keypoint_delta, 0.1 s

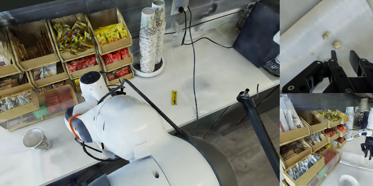R -167 799 363, 0 100 -4, -4 -4 -100, 30. Camera 860, 0 83 56, 100 1 0

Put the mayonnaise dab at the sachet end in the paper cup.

R503508496511499498490501511
